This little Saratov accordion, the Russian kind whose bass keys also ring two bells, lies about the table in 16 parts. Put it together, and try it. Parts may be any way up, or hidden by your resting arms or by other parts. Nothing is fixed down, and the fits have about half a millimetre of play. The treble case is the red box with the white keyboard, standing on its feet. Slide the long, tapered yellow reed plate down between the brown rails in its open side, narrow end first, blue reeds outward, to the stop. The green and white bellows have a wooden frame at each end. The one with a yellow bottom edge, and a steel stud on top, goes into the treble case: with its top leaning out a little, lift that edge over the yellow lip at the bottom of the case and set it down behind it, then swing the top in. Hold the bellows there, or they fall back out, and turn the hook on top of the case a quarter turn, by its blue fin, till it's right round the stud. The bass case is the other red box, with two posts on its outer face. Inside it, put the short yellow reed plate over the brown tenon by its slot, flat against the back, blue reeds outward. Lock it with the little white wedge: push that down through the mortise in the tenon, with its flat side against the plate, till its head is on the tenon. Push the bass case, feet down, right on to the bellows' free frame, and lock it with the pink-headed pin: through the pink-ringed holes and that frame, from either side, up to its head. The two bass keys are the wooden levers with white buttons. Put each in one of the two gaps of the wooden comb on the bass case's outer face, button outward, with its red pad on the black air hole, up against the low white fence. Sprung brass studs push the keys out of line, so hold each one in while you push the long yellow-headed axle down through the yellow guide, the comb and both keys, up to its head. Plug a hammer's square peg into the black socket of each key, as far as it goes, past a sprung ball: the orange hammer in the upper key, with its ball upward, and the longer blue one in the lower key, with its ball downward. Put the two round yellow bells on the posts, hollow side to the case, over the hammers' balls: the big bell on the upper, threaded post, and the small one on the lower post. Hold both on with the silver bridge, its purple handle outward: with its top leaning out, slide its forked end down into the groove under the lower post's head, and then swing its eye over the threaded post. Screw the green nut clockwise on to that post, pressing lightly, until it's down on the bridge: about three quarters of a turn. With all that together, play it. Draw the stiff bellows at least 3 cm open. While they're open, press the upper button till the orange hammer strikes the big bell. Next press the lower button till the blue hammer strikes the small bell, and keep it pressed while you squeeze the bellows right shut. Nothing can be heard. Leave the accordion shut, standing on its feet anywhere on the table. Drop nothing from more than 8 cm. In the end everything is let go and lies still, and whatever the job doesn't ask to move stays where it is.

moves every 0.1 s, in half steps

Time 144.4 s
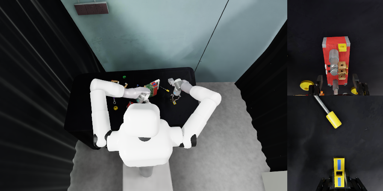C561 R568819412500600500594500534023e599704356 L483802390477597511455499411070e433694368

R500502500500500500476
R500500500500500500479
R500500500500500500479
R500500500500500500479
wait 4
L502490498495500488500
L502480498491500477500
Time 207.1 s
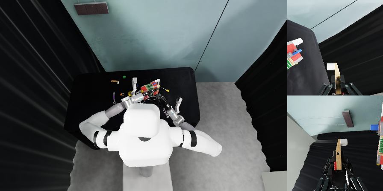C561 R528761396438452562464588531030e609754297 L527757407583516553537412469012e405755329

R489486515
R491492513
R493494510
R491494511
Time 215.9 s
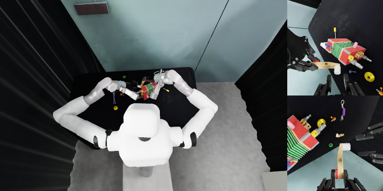C561 R500746419440570539421440487017e603724351 L486748407557571542458569441030e383713332

R494500500504496496490 L506512508
L502508504
R496496498 L500504500
R496496498
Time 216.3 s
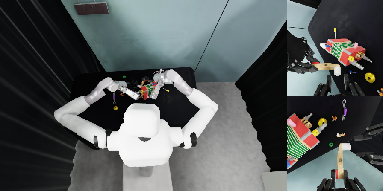C561 R501746419441571540420441486017e603723351 L487749407557571542458569441030e384713333

R496498498
R496498498
hold
hold
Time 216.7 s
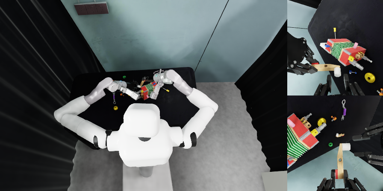C561 R500746419441570539420441486017e602722351 L487749407557571542458569441030e384713333

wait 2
L504508506502500500500
L511514509
L513518509
L510512507502502500500
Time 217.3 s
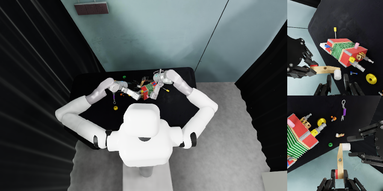C561 R500746419441570539420441486017e602722351 L488751409557570543458570442030e385714335

L508510506
L508512506
L510512507
L510510505
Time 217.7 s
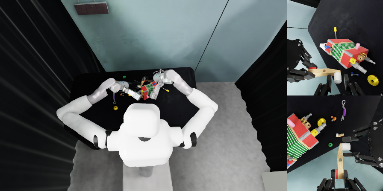C561 R500746419441571539420441486017e602722351 L490753410557570543458570442030e386715336

L506506504500500500470
L502502502500500500470
L500500500500500500483
L500500500500500500486
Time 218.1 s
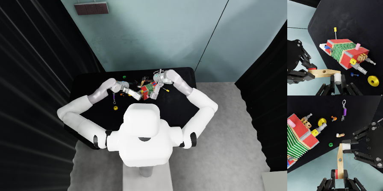C561 R500746419441571539420442486017e602722351 L490754410557570543458570442015e386715336

L500500500500500500486
L500500500500500500486
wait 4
R500500500500500500514
R500500500500500500508
R500500500500500500506
hold
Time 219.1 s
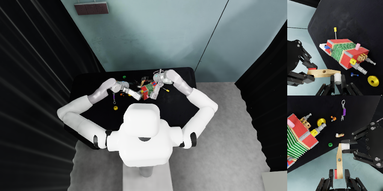C561 R500746419441570539420441486025e603722351 L490754410557570543458570442015e386715336

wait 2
R514486493
R525472484
R533464486
R533464484
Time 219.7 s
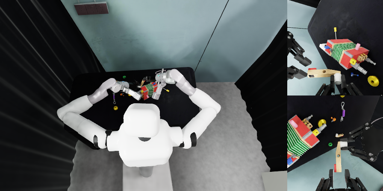C561 R504741416441571539421441486025e605720349 L490754410557570543458570442015e386715336

R534488496505490488505e518466493
R533512508509480475505e504464504
R543536519506480474500
R549546523507480476500
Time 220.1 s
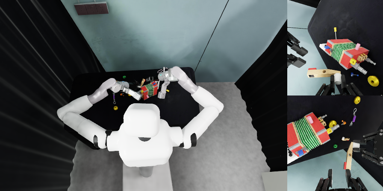C561 R511744417447577535416455471029e607715349 L490754410557570543458570442015e386715336

R543544519503486482500
R543544517501488486500 L500502498494494494490
R549552519501486486500 L498506496487490487490
R555558521501488484500e508500492 L494508496487490485490
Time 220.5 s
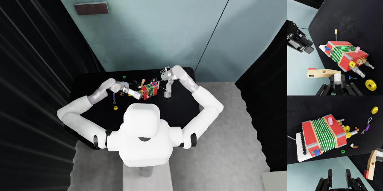C561 R520753420452582531415466460029e607717348 L491755410560569541465569437015e386716335

R541540514499492490500e508492494 L492506500491492488490
R541538514499492490500 L490510497489490489490
R549546519501490488500 L486518493487488487490
R551556519501488486500 L483522489485488485490
